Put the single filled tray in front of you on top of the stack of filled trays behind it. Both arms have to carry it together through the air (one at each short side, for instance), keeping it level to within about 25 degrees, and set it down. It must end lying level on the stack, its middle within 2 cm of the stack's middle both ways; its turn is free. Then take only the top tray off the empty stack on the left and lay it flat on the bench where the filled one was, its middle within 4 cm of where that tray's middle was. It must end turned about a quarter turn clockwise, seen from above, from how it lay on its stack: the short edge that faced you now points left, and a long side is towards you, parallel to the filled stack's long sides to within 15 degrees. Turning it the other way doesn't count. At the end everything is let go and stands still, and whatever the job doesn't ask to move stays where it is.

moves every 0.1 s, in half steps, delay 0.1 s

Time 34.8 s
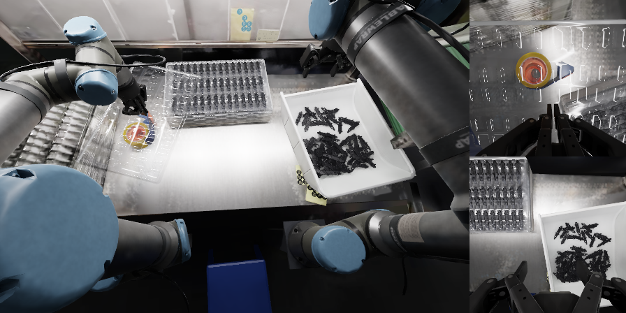C569 R570617366500600500600500509088 L424654354500600500532500595008

L737510445500596500492
L718508430499592502492
L697508417500588500492
L676508410500580500492
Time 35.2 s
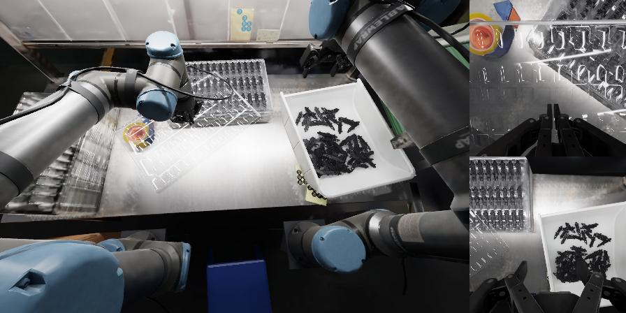C569 R570617366500600500600500509088 L466656344500600500581500559008

L652506410500572500492
L626504414500560500492
L595504425500550500492
L568504441500536500492
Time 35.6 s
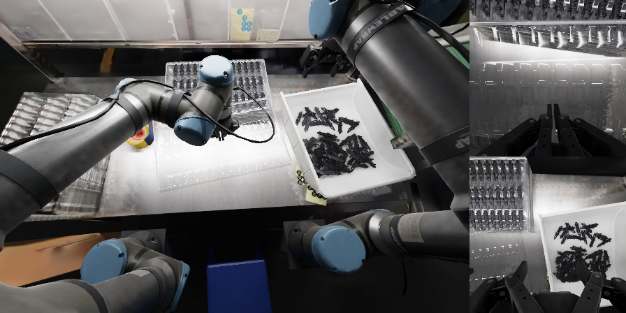C569 R570617366500600500600500509088 L493657328500600500598500518008

L541502465500522500492
L517502485500508500492
L504502498
hold
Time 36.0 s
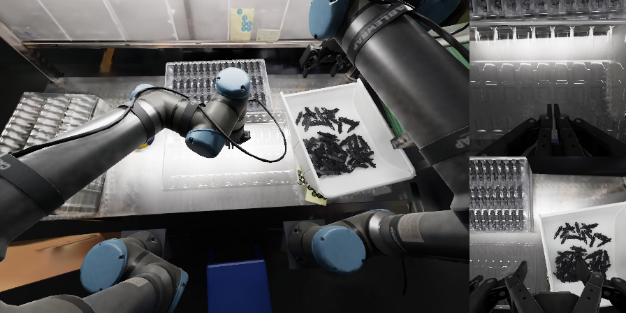C569 R570617366500600500600500509088 L500658321500600500600500505008

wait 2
L502534504
L503604507
L500666500
L497652493
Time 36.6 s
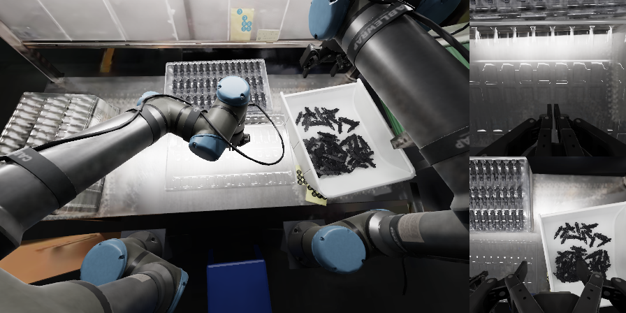C569 R570617366500600500600500509088 L501668322500600500600500505008

L497580493
L499522497
hold
hold
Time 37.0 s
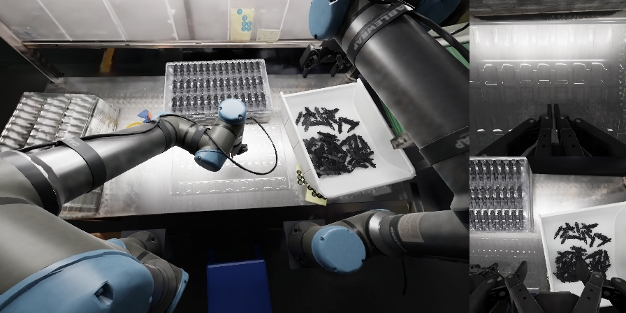C569 R570617366500600500600500509088 L501683322500600500600500505008

hold
L498510499
L498518499
L500522500
L500518500
L500514500
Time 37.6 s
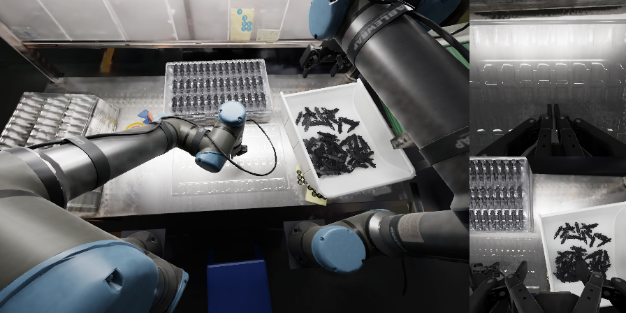C569 R570617366500600500600500509088 L501686321500600500600500505008

L498510499
L500508500
L500506500
L500504500
